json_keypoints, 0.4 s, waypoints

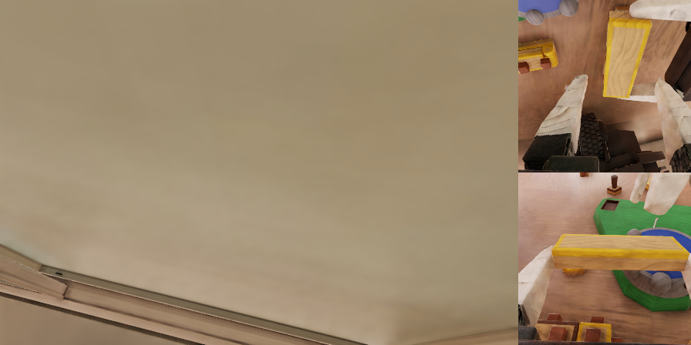R 144 -14 113, -11 99 -12, 99 10 -7, 95. L 158 18 158, -22 -33 -92, 15 -94 30, 49. Camera 521 97 952, -45 -9 -89, -19 98 0
{"right": {"points": [157.1, -132.3, 127.2, 87.1, -19.7, 117.0, 201.1, -8.1, 109.2]}, "left": {"points": [184.6, 58.0, 268.4, 163.0, -14.4, 169.0, 152.5, 50.5, 147.9]}}

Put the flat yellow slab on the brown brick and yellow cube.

{"right": {"points": [156.7, -128.6, 122.6, 106.8, -13.8, 113.8, 179.8, -6.1, 108.4]}, "left": {"points": [186.7, 55.9, 268.9, 166.0, -17.1, 169.6, 155.3, 48.3, 148.2]}}
